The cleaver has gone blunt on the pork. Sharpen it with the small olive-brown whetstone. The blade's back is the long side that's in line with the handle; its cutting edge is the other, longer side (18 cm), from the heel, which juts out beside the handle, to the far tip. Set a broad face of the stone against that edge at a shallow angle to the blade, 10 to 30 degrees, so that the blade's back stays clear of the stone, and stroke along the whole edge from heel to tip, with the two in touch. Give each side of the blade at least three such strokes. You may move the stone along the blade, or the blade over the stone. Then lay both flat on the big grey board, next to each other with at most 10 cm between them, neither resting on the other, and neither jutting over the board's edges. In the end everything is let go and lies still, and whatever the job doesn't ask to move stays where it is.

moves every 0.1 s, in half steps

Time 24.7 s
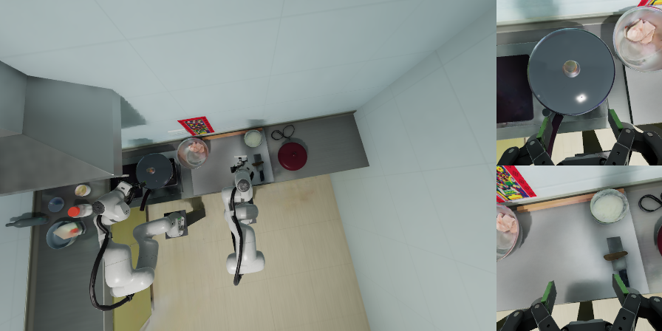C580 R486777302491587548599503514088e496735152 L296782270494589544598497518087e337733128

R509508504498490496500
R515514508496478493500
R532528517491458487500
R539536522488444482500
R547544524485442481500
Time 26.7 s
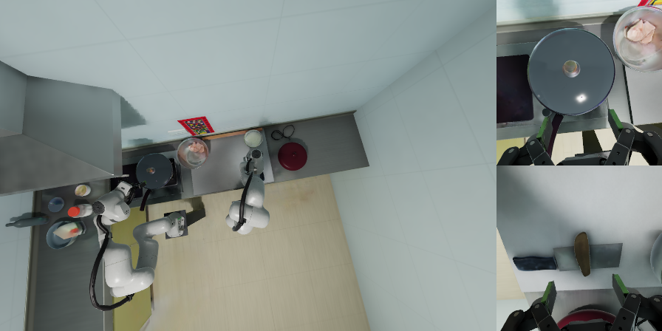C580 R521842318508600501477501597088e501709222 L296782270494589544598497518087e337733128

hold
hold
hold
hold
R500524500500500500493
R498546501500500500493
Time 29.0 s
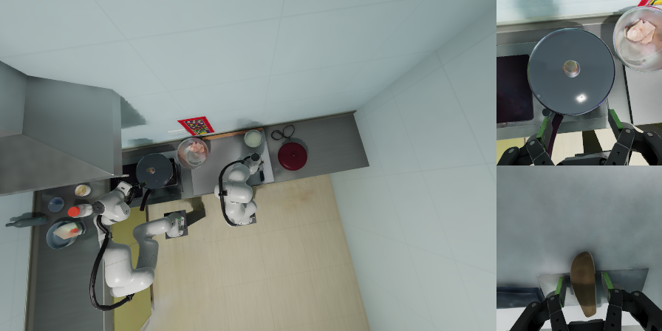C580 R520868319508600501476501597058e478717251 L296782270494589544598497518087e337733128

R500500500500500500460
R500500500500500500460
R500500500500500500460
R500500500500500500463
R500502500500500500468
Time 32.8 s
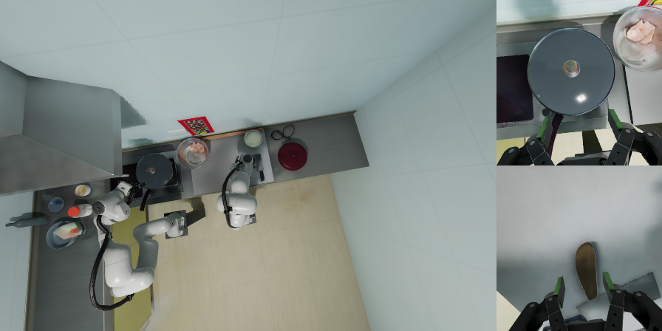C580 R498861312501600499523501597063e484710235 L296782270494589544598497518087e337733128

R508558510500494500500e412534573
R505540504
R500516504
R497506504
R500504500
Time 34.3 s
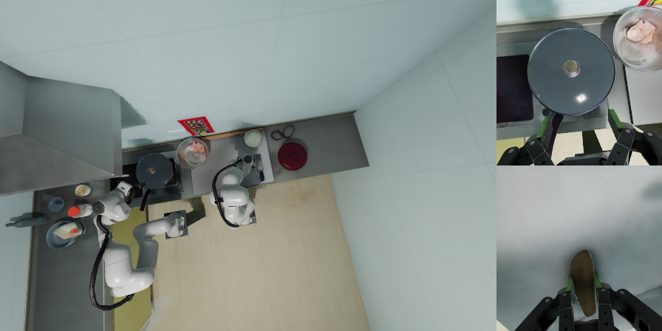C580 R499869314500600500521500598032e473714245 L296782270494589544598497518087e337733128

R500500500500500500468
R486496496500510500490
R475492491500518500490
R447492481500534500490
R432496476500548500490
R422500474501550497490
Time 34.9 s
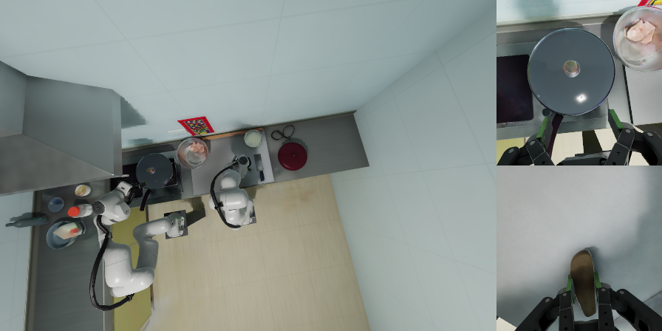C580 R487868310500600500548501587032e472713240 L296782270494589544598497518087e337733128

R424500473501550497490
R427500474500552500490
R427498474500552500490
R428498476500552500490
R425500475502550499490e490496478
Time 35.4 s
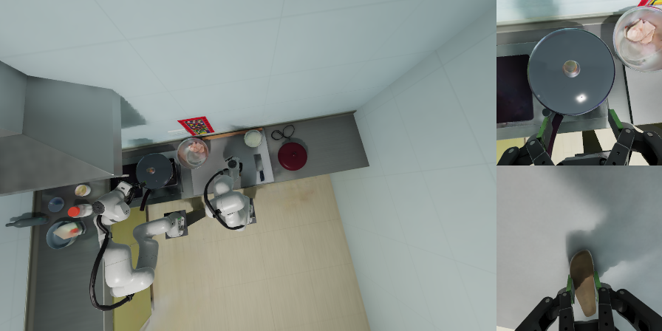C580 R467868303500600499584500555032e467712234 L296782270494589544598497518087e337733128

R425500475502552499490e489498481
R428498476500552500490
R425498475500550500490
R425500475500552500490
R434500479501546497490
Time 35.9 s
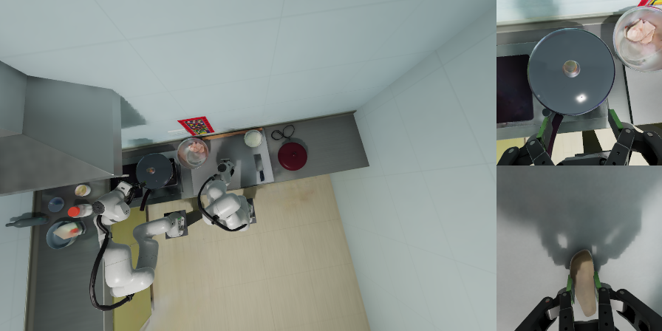C580 R448868297500600500600501510032e462712228 L296782270494589544598497518087e337733128

R440500482499540498490
R462504489500528500490
R478508494500516500490
R495506498500508500490
R496502502
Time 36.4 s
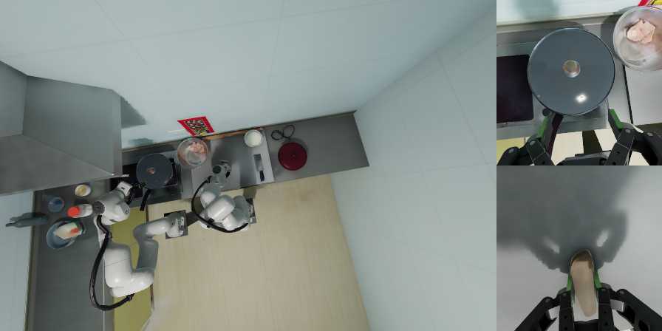C580 R440869294500600500600500492032e456713225 L296782270494589544598497518087e337733128

hold
hold
hold
hold
hold
hold
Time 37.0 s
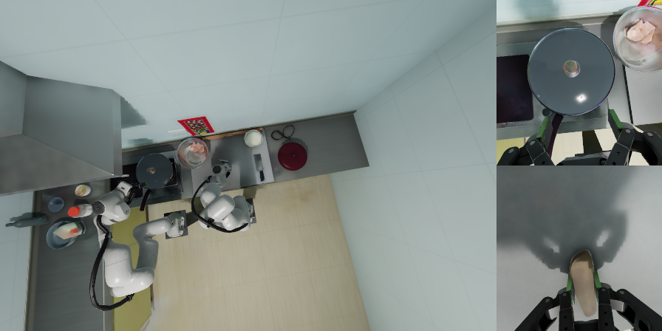C580 R440869294500600500600500492032e456713225 L296782270494589544598497518087e336733127

hold
hold
R500500500500500500529 L524506503
R500500500500500500529 L550512504503502501500
R500500500500500500529 L598524508
R500500500500500500521 L626530509505502502500
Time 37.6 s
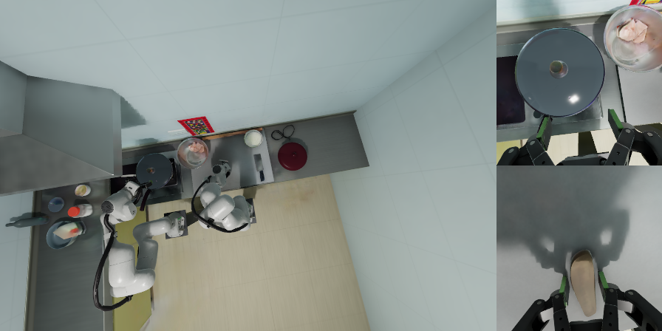C580 R440869294500600500600500492054e456713225 L310785271495589545599498516087e335735125

R500498500500500500512 L641536512505504502500
L639536513507504501500
R504474498500500500526 L635540513504502500500
R508448498500500500526 L637540514505502502500
R541410491502498499523 L638542518505502502500
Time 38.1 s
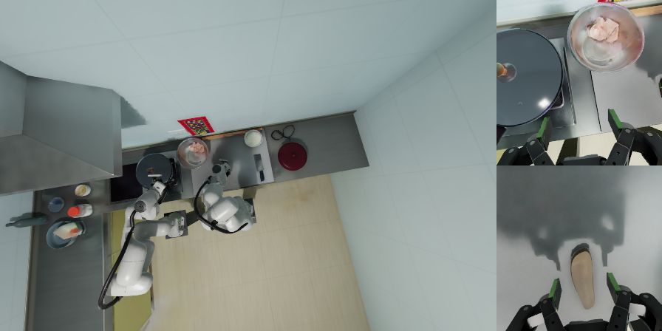C580 R441864294500600500600500492078e460712220 L346795274495587550599498512087e331735125

R579382494504496500514e480510308 L637544517504502500500
R622366497511490499505e463528278 L636546515504504500500
R641358496515488506500e474538282 L634548516504504500500
R663380491516484512500e492536331 L633552514505502502500
R675412487514484513500e498530392 L631554515505502502500
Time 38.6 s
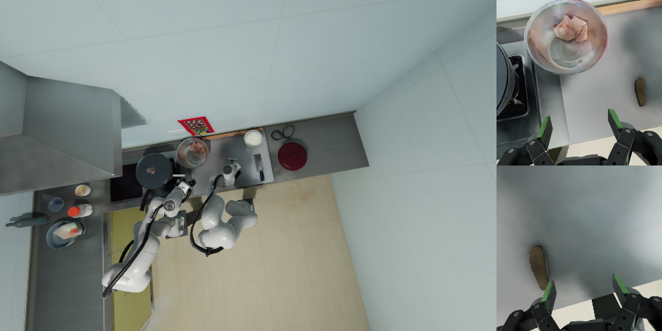C580 R471843294502600507600498498087e455715192 L381807277497584553600498508087e338724139

R670452487512486509500e496514459 L630556518
R655480493508488502500 L627558520505502502500
R649488498509490500500 L626564518505502502500
R651488497510490501500 L625570516505502502500
R647494495510490501500e516474580 L621578516505502502500
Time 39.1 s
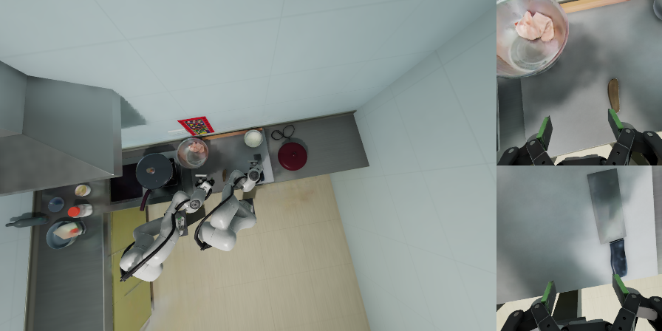C580 R512838292498599516600501508087e457714195 L414824280498582557600499505087e359722156

R647496497509490500500e527472595 L620582519
R610496501507492501500 L612592514503502501500
R570498503504494500500 L605594513505502502500
R524500503e500498525 L574576510e577564515
R509498500e477506520 L547556506
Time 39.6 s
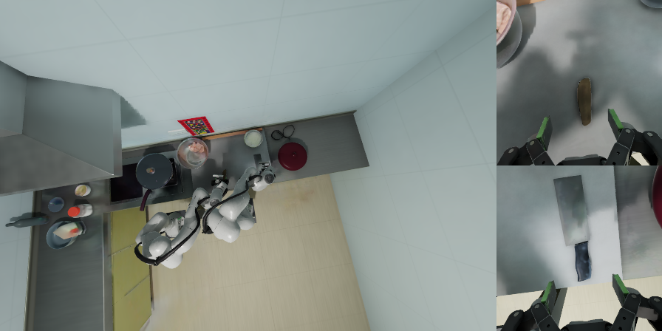C580 R533837291497598520599500514087e463710209 L438845283498580560600500504087e381735165

L519520501
L505504502
hold
hold
hold
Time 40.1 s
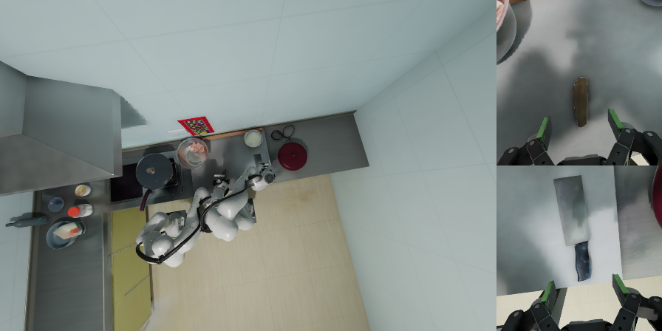C580 R533837291497598520599500514087e461710211 L440847283498580560600500504087e383737166

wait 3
R500518500498500501500 L502512499500502500491
R500536500496500500500 L502524499500502500491
R503572501493502499489 L503548501500500500485
R507594501492502498489e593484579 L505564504500500500491
R507600501494500497486e612492585 L506570503502500499484
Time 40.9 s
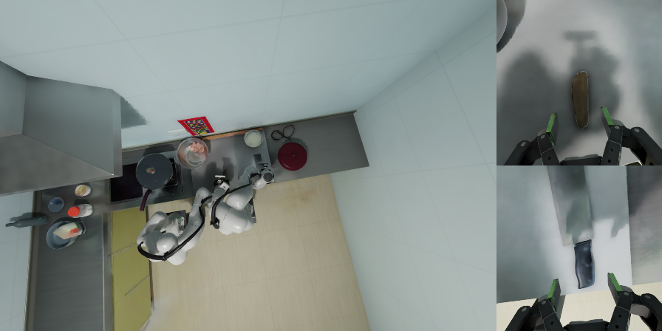C580 R532853291497599515599501513076e475708221 L440857283498580559600500503068e387741168

R507590505496500497494 L506564503502500499491
R506568506497500499489 L504548503500500500484
R505558504497500499494 L505540502500500500491
R505534504 L505524504500498500493
R501522502 L502518504
